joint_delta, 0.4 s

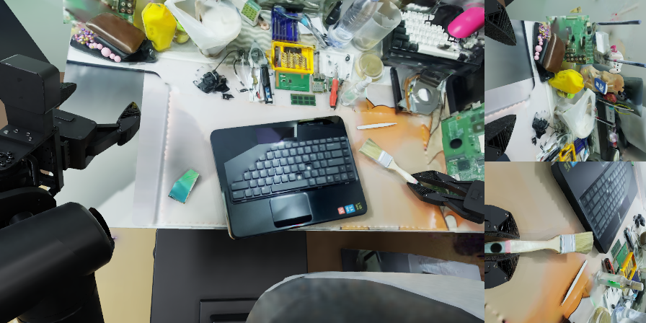R joints -39 -91 101 -94 -47 -32 21, 280 -369 19, 43 61 -66, 83 -56 2, 19. L joints 20 10 29 -153 -13 74 -55, 373 341 178, 78 -21 -59, -25 -97 2, 92. Camera 141 212 707, 23 -19 -95, 1 -98 20

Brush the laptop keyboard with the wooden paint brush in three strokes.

R559503565466480385349493
